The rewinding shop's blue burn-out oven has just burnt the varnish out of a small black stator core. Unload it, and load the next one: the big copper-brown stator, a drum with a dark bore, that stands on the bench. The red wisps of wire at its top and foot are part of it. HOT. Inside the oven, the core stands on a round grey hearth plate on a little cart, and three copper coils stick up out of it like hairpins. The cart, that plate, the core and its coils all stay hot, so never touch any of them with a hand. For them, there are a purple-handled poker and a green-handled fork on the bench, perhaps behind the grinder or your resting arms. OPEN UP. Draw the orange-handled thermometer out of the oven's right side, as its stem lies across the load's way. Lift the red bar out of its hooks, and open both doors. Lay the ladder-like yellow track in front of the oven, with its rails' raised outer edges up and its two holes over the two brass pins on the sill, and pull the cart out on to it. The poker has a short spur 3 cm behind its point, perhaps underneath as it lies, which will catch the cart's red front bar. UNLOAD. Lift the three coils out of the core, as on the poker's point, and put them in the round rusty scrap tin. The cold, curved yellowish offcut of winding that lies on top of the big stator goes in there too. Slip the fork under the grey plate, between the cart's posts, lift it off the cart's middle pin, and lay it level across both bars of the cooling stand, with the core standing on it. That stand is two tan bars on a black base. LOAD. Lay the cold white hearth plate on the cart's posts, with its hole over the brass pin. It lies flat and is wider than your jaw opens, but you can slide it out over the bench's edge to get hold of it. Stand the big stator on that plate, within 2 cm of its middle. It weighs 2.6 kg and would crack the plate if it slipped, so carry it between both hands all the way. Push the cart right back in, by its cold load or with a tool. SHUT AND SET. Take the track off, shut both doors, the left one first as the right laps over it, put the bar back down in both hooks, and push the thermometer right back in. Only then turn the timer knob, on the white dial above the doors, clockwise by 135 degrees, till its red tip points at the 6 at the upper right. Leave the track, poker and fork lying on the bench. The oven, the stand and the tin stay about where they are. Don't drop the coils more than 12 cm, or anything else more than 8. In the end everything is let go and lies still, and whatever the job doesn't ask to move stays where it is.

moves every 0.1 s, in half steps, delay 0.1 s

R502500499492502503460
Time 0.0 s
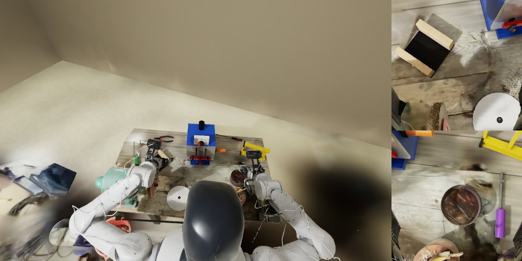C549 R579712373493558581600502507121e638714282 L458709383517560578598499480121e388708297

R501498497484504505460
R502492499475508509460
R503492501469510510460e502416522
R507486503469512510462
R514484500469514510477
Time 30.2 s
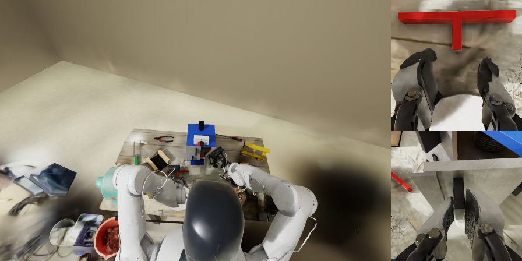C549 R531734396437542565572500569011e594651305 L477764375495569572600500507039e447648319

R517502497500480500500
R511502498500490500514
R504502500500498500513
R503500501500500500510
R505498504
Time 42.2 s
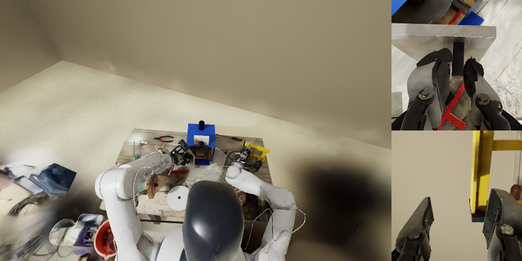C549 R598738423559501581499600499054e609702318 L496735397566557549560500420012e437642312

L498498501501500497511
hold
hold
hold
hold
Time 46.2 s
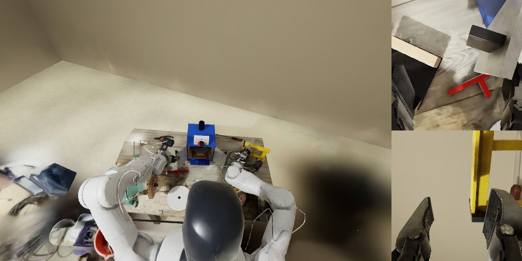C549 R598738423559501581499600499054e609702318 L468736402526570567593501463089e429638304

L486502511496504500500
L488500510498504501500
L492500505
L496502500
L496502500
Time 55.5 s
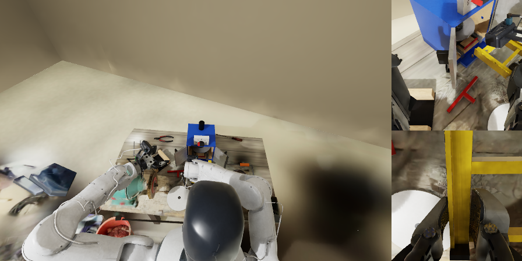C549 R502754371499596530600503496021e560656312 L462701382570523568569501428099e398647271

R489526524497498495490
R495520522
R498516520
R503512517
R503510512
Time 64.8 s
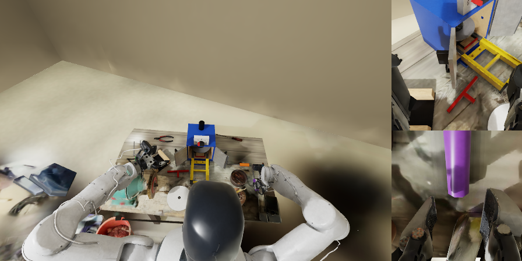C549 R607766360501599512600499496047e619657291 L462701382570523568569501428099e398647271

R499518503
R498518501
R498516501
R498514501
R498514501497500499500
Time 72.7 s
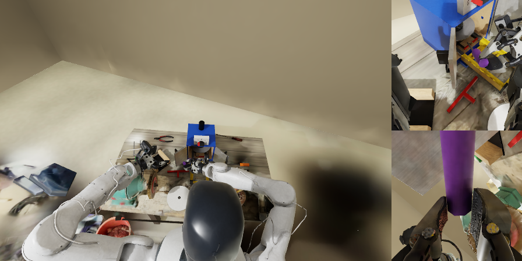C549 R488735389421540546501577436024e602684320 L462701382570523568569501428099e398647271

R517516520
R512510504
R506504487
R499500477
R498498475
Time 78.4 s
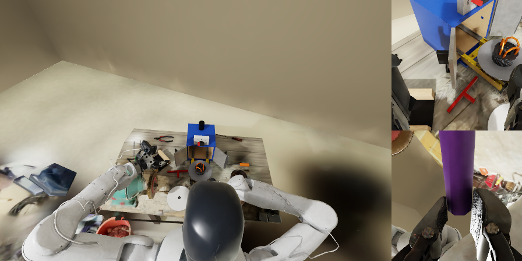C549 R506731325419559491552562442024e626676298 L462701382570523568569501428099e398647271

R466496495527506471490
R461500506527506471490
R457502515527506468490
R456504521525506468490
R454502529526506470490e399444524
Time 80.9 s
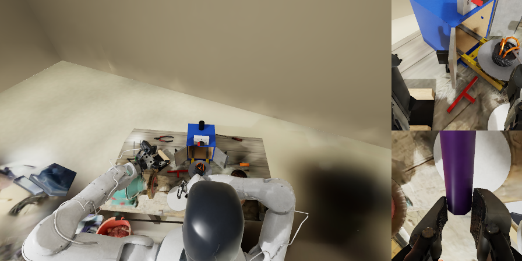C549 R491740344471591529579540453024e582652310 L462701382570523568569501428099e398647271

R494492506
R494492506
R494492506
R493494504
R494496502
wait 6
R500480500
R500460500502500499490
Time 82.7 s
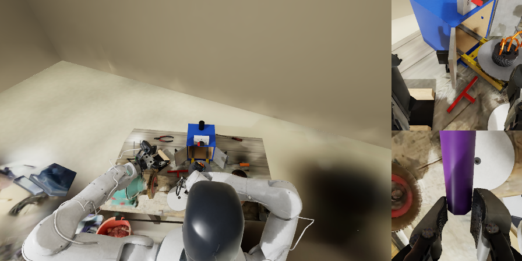C549 R492726346473590535580541456024e583647304 L462701382570523568569501428099e398647271

R552480548503490498490e540504492
R554496541501492497490
R551516525500492496490
R557536511498488494490e536512496
R554542504498486494490e530502488
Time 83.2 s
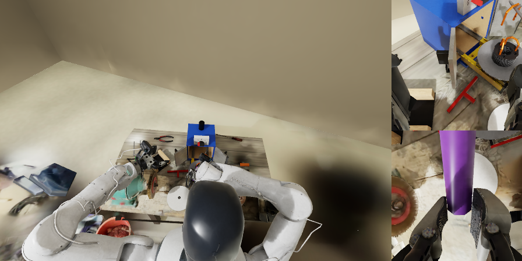C549 R503723355472589535585540465024e592649303 L462701382570523568569501428099e398647271

R559540500500486493490
R561540495499484491490
R557542493497484492490e526500486
R557534490497480492490e526492474
R572526490501478490490
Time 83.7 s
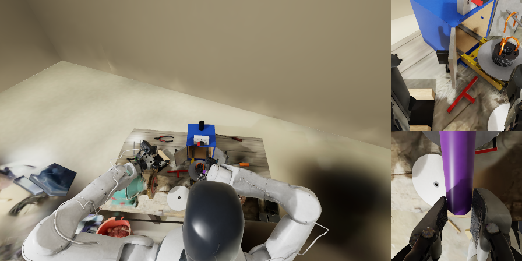C549 R516734355473591530592534480024e601651301 L462701382570523568569501428099e398647271

R560518493500484493490
R560512490498482494490e526490467
R566506489500474493490e528488459
R560504493500484493490
R556500491500484496490
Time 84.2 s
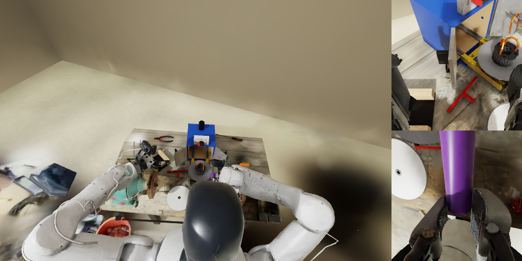C549 R532737352474593525596527499024e608650293 L462701382570523568569501428099e398647271

R565496487501474494490
R552496493501484494490
R551492491500484496490
R562490487500474493490
R552492493501484494490
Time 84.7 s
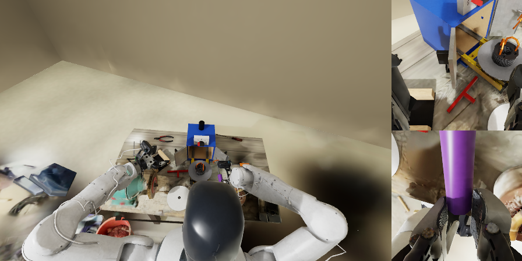C549 R546736350474594520596522519024e615650286 L462701382570523568569501428099e398647271

R552490496501484497490e532516475
R564488493500474496490e540524470
R550490497501484497490
R551492498502484496490
R564492497501476494490
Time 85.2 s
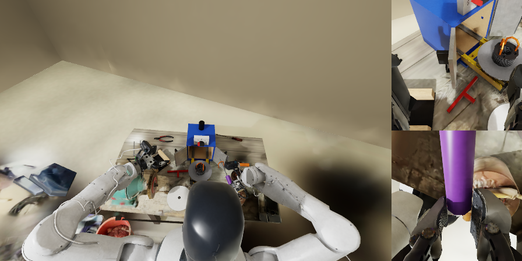C549 R560734348475595516591518537024e622654280 L462701382570523568569501428099e398647271

R555494501500484496490
R554496504501484494490
R566500503501478494490
R557500504502484496490e525526487
R556502507502484496490e522526491
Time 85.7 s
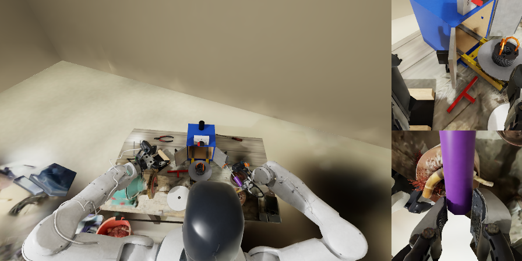C549 R575734348477597512583513554024e627657276 L462701382570523568569501428099e398647271

R564504507501478494490
R559506508500484496490
R559508508500484496490
R567512512500480493490
R564514512500484493490
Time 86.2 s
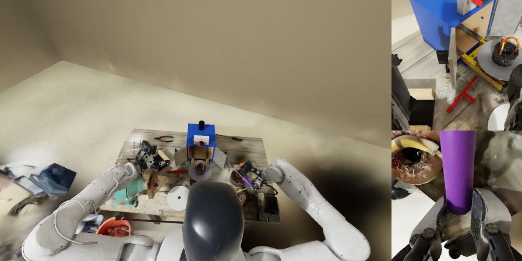C549 R590735350481598509571508570024e631662274 L462701382570523568569501428099e398647271

R562516513501484494490
R566516515501480494490e498498504
R563516514500484493490e494494509
R565516516499486491490
R567520519500482493490
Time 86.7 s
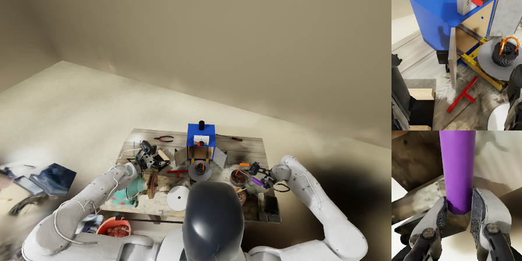C549 R607738353486599507558503581024e631663275 L462701382570523568569501428099e398647271

R560522516500484493490
R546524513498490489490
R538528511495490484490
R520524506488494477490
R502518503486498474490
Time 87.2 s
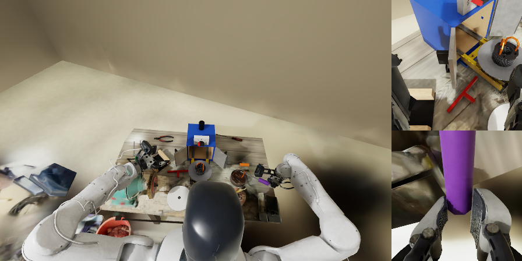C549 R620744357496600503548499588024e630665281 L462701382570523568569501428099e398647271

R490496504485498472490
R489480505484500470490
R489472509485500469490e421450550
R490472506486500471490e412452548
R496474505488500474490
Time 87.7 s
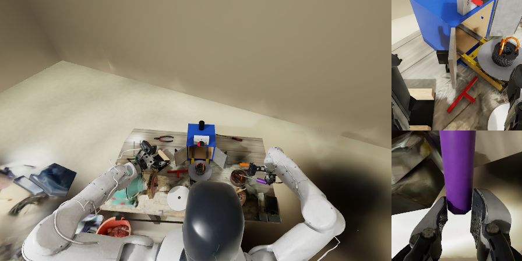C549 R617741358521597489548500588024e616656293 L462701382570523568569501428099e398647271

R498478504489500479490
R506486498494500487490
R511492495e469480500
R516492492e472476494
R518490491
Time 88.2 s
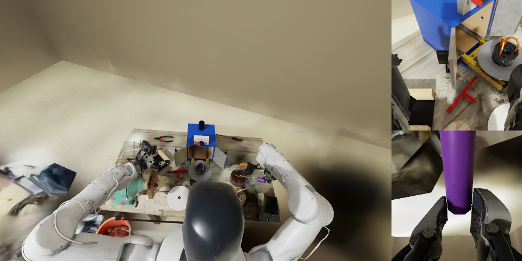C549 R617737359532593484547499588024e605651298 L462701382570523568569501428099e398647271

R516492492
R512494493
R512494493e490490495
R507496493e487490499
R505496497
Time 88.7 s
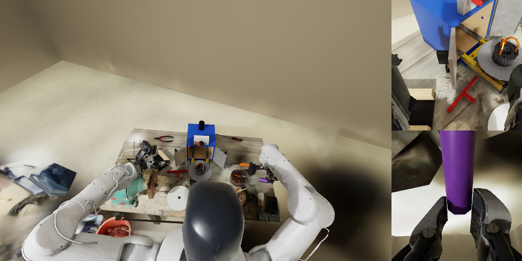C549 R620735357532593484547499588024e603648296 L462701382570523568569501428099e398647271

hold
hold
R501482497
R500464496
R477472491509506504490
R456490483516510506490
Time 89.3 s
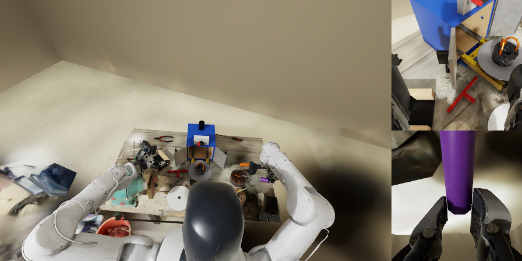C549 R619732357532593484548498588024e602646294 L462701382570523568569501428099e398647271

R441508474515510509490
R435516472516510511490
R434518471518510510490
R434516471516512506490e493478462
R434514471513512506490
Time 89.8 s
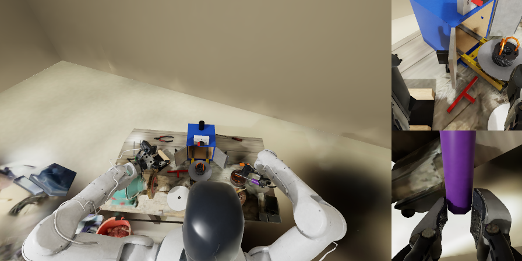C549 R604734351524597497558489581024e602641285 L462701382570523568569501428099e398647271

R434514471512510504490
R459506481508506502490
R459504481505506504490
R444506479506512506490
R431508473504512507490
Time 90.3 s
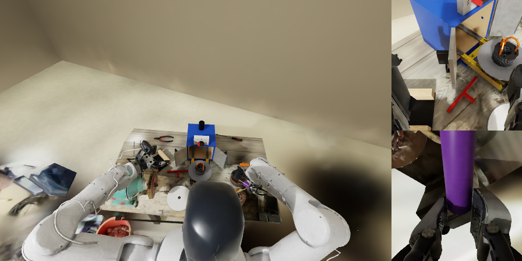C549 R590737345519598503567485573024e599637280 L462701382570523568569501428099e398647271

R460506482502506503490e500498496
R460504482502506503490e504500495
R443508477503512508490
R430510471504512510490
R460504482503506505490
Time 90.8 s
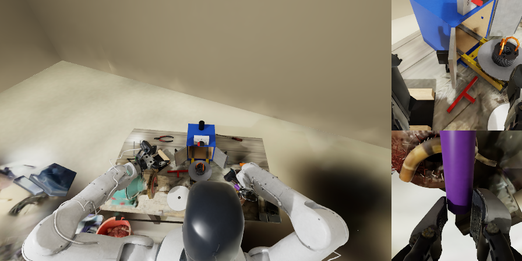C549 R575739340514599504575487565024e597636279 L462701382570523568569501428099e398647271

R459502483503506505490
R442504482504512507490
R430504476504512510490
R460502485502506506490e504502502
R459500488502508503490e504504507
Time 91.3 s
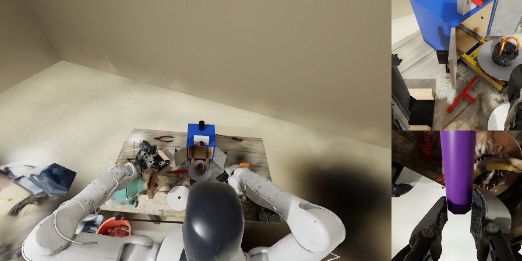C549 R562740336508599507581490557024e594635279 L462701382570523568569501428099e398647271

R439502486503514508490
R426502483503514512490
R458502489502508506490
R459498491500508504490
R441496492503516508490
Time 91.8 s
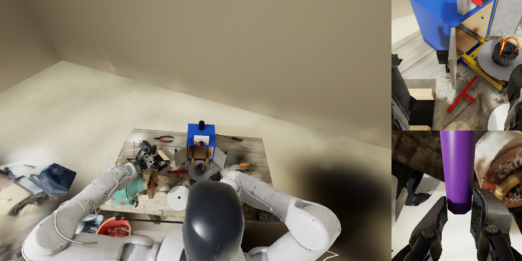C549 R549740333502600508588494548024e592635281 L462701382570523568569501428099e398647271

R430494494504516510490
R439496505503512508490e491510527
R444496516502510506490e492512536
R457498529500506504490
R472502541
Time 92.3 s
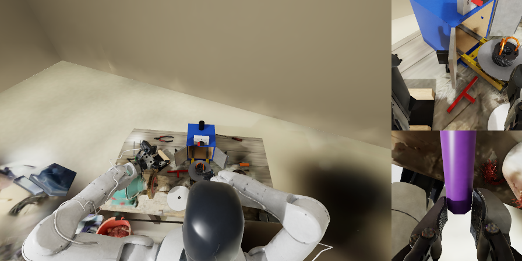C549 R534739335496599511593500536024e589636286 L462701382570523568569501428099e398647271

R488502526
R491502523
R491502527
R490502530
R495502518
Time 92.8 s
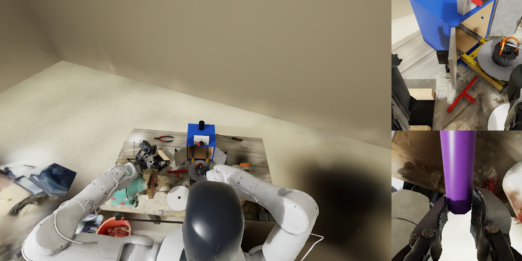C549 R530739342496599511593500536024e584638292 L462701382570523568569501428099e398647271

R496502512
R497502514
R497502514
R497502514
R496502512e501508513
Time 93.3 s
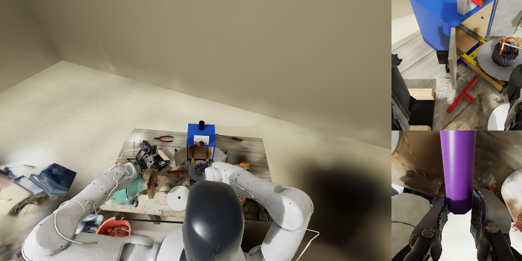C549 R528739346496599511593500536024e582639294 L462701382570523568569501428099e398647271

R497502514e503508512
R495500508
R499498506
hold
hold
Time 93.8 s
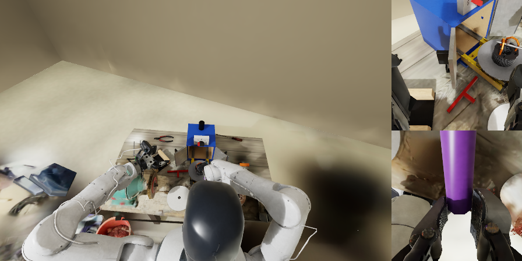C549 R527739348496599511593500536024e582640296 L462701382570523568569501428099e398647271

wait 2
R500482500501500502490
R500462500
R498446504507500503490
R499440506510500505490
R514438508510496505490
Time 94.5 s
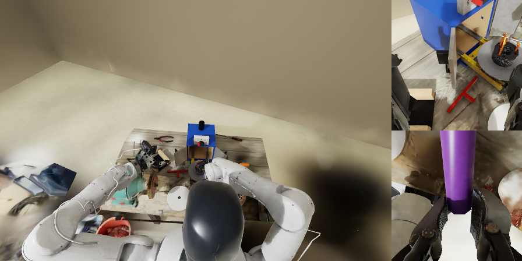C549 R527732348495599513593500536024e584639293 L462701382570523568569501428099e398647271

R528440511510494505490
R548454517507492503490e554504480
R564468519502488499490e556512491
R555478515498490501490
R557490511498490501490
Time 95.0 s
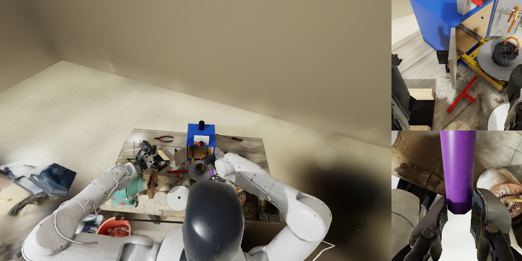C549 R537721351492598517589499545024e594638287 L462701382570523568569501428099e398647271

R567496509500488500490
R564500504499490498490
R563508498497490499490
R565518494497488499490e555524489
R561518495498490501490e550524490
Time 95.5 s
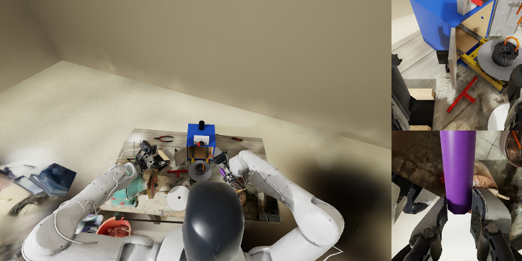C549 R553721353492599515584499555024e603641284 L462701382570523568569501428099e398647271

R557522493498490501490
R565524494497488499490
R560520493497490499490
R561520495498492501490
R563522495498488501490
